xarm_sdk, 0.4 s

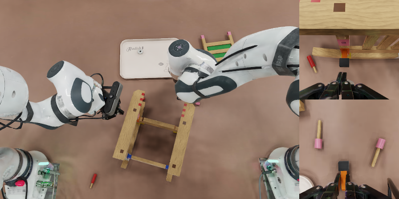R 351 -124 21, 1 -13 -99, -100 -1 -1, 10. L 212 150 96, -13 -45 -88, -96 28 0, 0. Camera -82 7 1034, 35 2 -94, -1 -100 -2
right.set_servo_cartesian([351.3, -123.8, 21.2, -179.5, -7.3, -89.5])
right.set_gripper_position(103)
left.set_servo_cartesian([212.1, 150.1, 95.9, 179.9, -27.8, -106.1])
left.set_gripper_position(0)

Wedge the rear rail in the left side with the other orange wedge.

right.set_servo_cartesian([350.9, -124.5, 21.1, -179.7, -7.3, -89.4])
right.set_gripper_position(240)
left.set_servo_cartesian([212.1, 150.1, 96.0, 180.0, -27.7, -106.2])
